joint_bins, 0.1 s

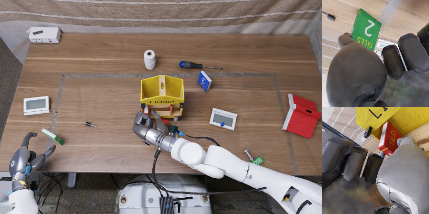R joints -28 -45 -65 -129 -146 26 10, 505 74 150, 97 3 -25, 3 -100 -1, 31, tips -36 -145 233, -32 -181 233, -14 -149 134, 6 -152 126, 27 -156 120. L joints 91 8 -32 -112 32 1 -9, 404 487 71, 63 -36 -69, 50 87 0, 82, tips -53 122 235, -56 216 233, -9 137 133, 10 139 129, 36 142 125. Camera 108 25 1037, 43 -1 -90, -1 -100 0

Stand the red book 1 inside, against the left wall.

126 127 127 124 127 129 130 93 128 128 128 128 128 128 128 128 128 128 128 128 128 128 128 128 128 128 128 128 128 128 229 128 128 128 128 128 128 128 128 128 128 128 128 128 128 128
